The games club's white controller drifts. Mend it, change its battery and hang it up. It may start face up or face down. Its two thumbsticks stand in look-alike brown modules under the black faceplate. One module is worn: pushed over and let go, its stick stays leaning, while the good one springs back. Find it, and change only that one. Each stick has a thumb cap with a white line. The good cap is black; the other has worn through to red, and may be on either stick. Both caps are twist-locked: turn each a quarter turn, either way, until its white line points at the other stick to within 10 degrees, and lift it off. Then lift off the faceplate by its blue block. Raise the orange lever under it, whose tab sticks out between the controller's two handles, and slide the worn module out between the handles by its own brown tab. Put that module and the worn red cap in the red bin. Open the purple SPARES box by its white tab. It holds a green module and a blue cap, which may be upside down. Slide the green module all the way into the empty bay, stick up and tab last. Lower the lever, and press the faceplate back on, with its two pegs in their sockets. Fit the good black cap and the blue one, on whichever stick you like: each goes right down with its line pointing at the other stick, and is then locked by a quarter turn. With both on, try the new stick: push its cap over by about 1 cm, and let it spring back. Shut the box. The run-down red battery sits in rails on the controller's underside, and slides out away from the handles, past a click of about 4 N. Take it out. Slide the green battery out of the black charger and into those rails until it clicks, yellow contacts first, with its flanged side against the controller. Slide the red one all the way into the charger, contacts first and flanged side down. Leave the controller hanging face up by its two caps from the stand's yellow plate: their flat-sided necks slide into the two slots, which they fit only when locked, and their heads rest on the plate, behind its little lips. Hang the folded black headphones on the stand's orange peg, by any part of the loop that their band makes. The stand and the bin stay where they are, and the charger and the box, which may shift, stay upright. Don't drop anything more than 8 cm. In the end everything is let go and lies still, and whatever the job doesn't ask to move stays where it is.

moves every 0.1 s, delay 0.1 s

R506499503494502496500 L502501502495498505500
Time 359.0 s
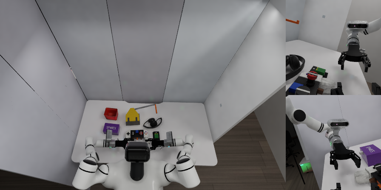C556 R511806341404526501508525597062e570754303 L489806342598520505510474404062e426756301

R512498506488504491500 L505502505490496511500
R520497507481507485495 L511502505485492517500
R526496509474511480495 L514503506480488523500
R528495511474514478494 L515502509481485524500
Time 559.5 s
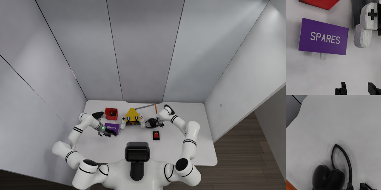C556 R540814387496599516566515426018e577720334 L447799356537593500593463500047e394730309

hold
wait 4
R503507504
R506515509
R505518508
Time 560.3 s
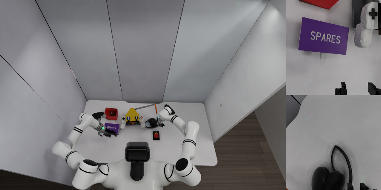C556 R542816388497599516566514426018e576721334 L447800356538593500593462500047e394730309

R501516505
R499513504
R499511504
R498509502
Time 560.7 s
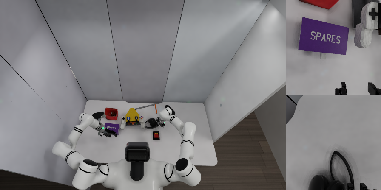C556 R543822390497599516566514426018e572724334 L447800356538593500593462500047e394730309

R497507501
R497505501
R497505501
R497505501
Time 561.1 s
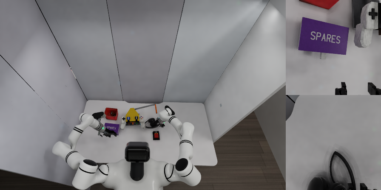C556 R543826391497599516566514426018e570725334 L447800356538593500593462500047e394730309

R497505501
R498504501
R498502501500500501492
R498500500500500501492
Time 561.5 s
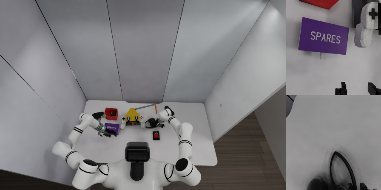C556 R543828391497599516566514426016e568726333 L447800356538593500593462500047e394730309

R499499500500501500490
R499499500500501500492
R500499500501500500493
R499499501501499500495
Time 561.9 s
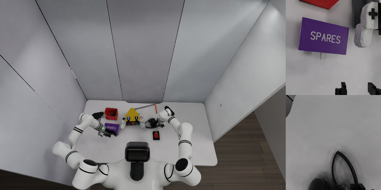C556 R543828391496599516566515426009e568726333 L447800356538593500593462500047e394730309

R502500501500500500495
hold
R497499500
R497500500
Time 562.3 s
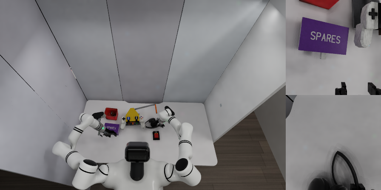C556 R543828391496599516566515426008e568726333 L447800356538593500593462500047e394730309

hold
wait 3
R509496499500500500490
R518492497
R525489496
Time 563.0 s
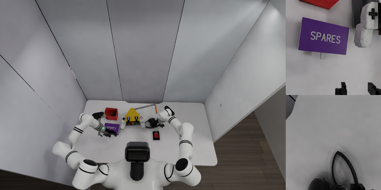C556 R544827391496599516566515427008e570726333 L447800356538593500593462500047e394730309

R525488496
R521481496
R519475495
R512483498
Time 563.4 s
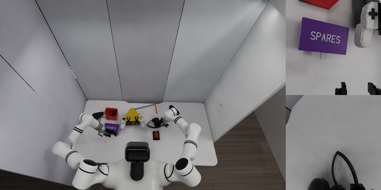C556 R552820389496599516566515427008e579723331 L447800356538593500593462500047e394730309

R508495500
R502501498
R501501498
R501501499
R501500499
hold
R500498497504496500493
R499495495509491500493
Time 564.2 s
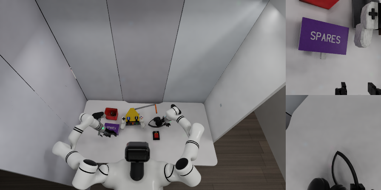C556 R553817389496598517567516427008e584721330 L447800356538593500593462500047e394730309

R501492493515486499493
R503489492520482498493
R502488490522481496493
R504488490522482495493
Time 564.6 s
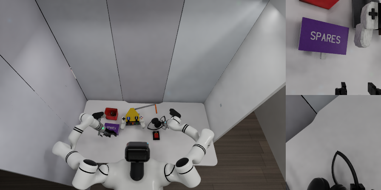C556 R551813386491592539581529450008e596722319 L447800356538593500593462500047e394730309

R500488491523482494493
R500488491523483493493e515528447
R497489491523484491493e504540436
R496490493523486491493
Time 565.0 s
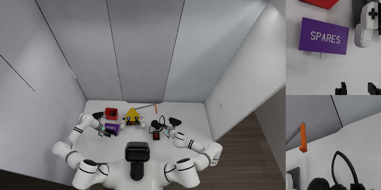C556 R551807383486575565594531485008e603731299 L447800356538593500593462500047e394730309

R494491495522487491493
R495489497525489492493e431549406
R499488501527491490493e438529431
R497486504527493490493e456513460
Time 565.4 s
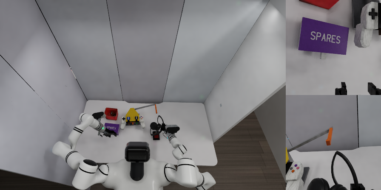C556 R548802383480557580598516513008e589750269 L447800356538593500593462500047e394730309

R494484507525494490493
R493484508525493487494
R494485508524495488494
R494485508522496489494
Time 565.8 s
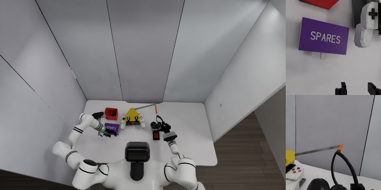C556 R548797385479525594596485525007e575755259 L447800356538593500593462500047e394730309

R493486507516498493494
R494489505510499496494
R495494503505499499494
R497496502e504500504
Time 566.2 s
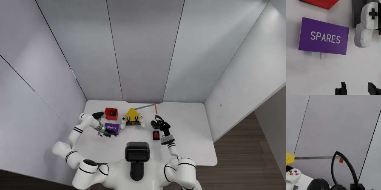C556 R546794387478509597593471524007e571757263 L447800356538593500593462500047e394730309

R498497501e505499502
R499497501
R498497501
R497498501
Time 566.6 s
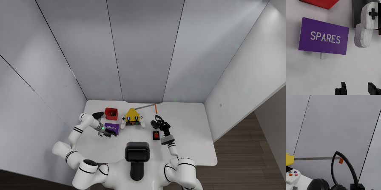C556 R546794387478508597593471524007e572757263 L447800356538593500593463500047e394730309

R498498501
hold
hold
hold
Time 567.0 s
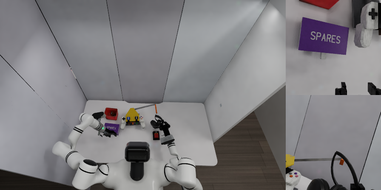C556 R546793388477508597593471524007e572757264 L447800356538593500593463500047e394730309

R500500508501502502494
R500501517502503504494
R498500523502502504494
R496498525501501503494
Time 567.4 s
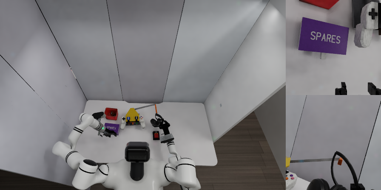C556 R546794392480506598594473521007e570758268 L447800356538593500593463500047e394730309

R496498526e506501527
R497499524e509499527
R501498517
R501500513
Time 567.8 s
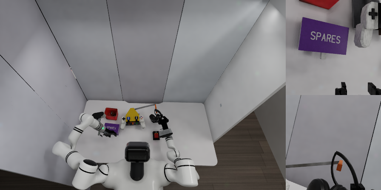C556 R545793401480505598595475520007e571759278 L447800356538593500593463500047e394730309

R502503512
R501501511
R501502506e505498512
R503505502e506497510
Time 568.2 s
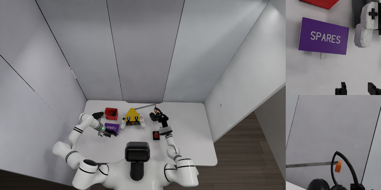C556 R545794405480505598595475520007e571759282 L447800356538593500593463500046e394730309

R506506502
R505505502
R502504501
R503504500
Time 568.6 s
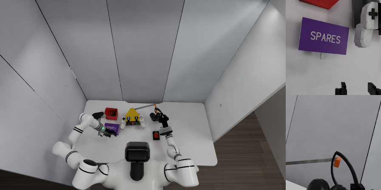C556 R546797406480505598595475520007e572758286 L447800356538593500593463500046e394730309

R502504500
R501502500
hold
hold
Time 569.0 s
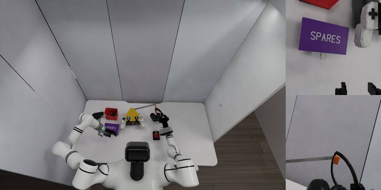C556 R547798406480505598595475520007e572758287 L447800356538593500593463500046e394730309

hold
R500501500500500500514
R500501500500500500512
R500500500500500500509
hold
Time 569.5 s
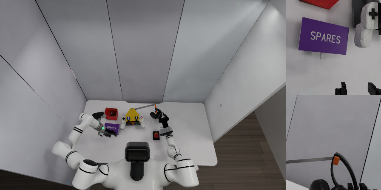C556 R547797406480504598595475520018e572758287 L447800356538593500593463500046e394730309

hold
hold
hold
hold
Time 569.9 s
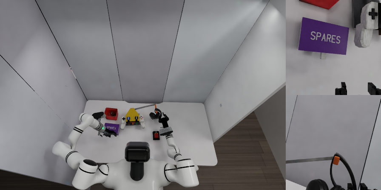C556 R547798406480504598595475520018e572758287 L447800356538593500593463500046e394730309

R502500493
R504500485
R506501479
R507501477
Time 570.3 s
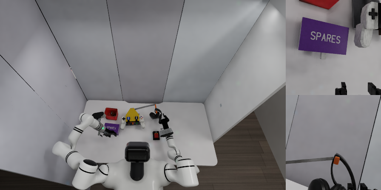C556 R547797402480504598595475520018e573758283 L447800356538593500593463500046e394730309

R508501470500500499520
R510501463500500499520
R510501470499501499519
R508501480499501499509
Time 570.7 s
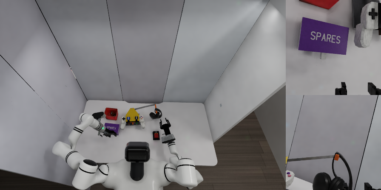C556 R549797390480504598595475520038e576757273 L447800356538593500593463500046e394730309

R503500491500500500505e508497496
R501500497e507498502
R502499501
hold
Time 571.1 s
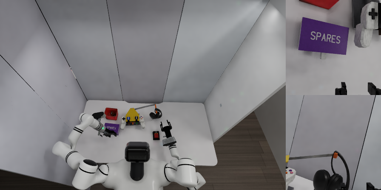C556 R551797387481504598595475520045e578756269 L447800356538593500593463500046e394730309

hold
hold
hold
hold
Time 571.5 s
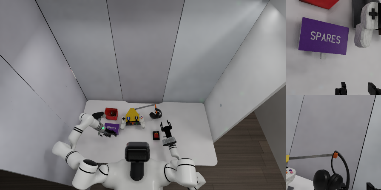C556 R551797387480504598595475520045e578756270 L447800356538593500593463500046e394730309

hold
hold
hold
hold
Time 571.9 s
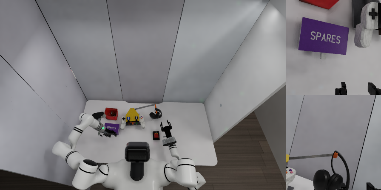C556 R551797387480504598595475520045e578756270 L447800356538593500593463500046e394730309

hold
hold
hold
hold
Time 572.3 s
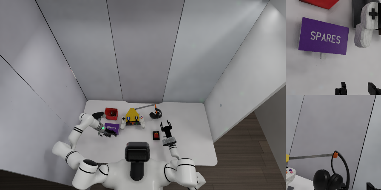C556 R551797387480504598595475520045e578756270 L447800356538593500593463500046e394730309

done
